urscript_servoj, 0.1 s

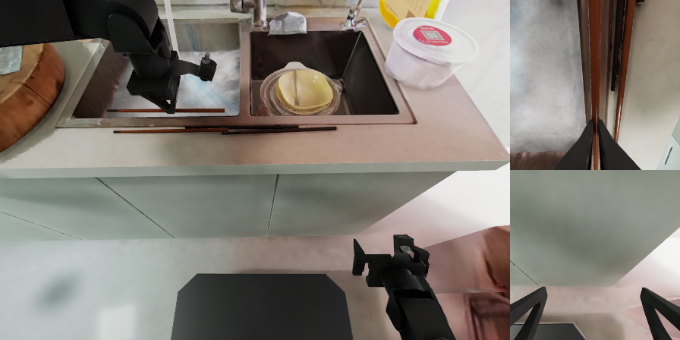R joints 38 7 -4 -108 -1 -2 14, 334 -269 -178, 83 -9 -54, -1 -99 14, 99. L joints 89 -40 -105 88 77 -40 -71, 555 197 41, -1 2 -100, -100 -1 1, 6. Torso joints 120. Base. Camera 218 23 377, 50 0 -87, 0 -100 0
servoj([0.6594, 0.1238, -0.0715, -1.8899, -0.0114, -0.0270, 0.2490]) # right
rq_move(2) # right
servoj([1.5576, -0.7038, -1.8281, 1.5436, 1.3504, -0.6919, -1.2454]) # left
rq_move(241) # left
set_torso([0.120])
set_base([0.000, 0.000, 0.0000])

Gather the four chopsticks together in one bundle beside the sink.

servoj([1.5636, -0.7038, -1.8289, 1.5517, 1.3560, -0.6916, -1.2443]) # left
rq_move(255) # left
set_base([0.000, 0.000, 0.0005])
